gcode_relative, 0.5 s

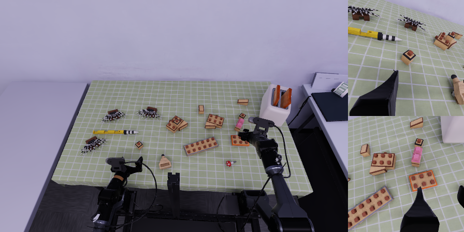R 266 -317 202, 65 -11 -75, -25 -97 -8, 55. L 167 264 112, 88 -19 -44, -7 -96 27, 100. Camera -195 18 1016, 57 4 -82, 3 -100 -2

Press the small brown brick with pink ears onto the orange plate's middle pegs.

T1 G91 G1 X65.1 Y-3.8 Z-27.5 A2.2 B11.6 C-4.0 S53.8
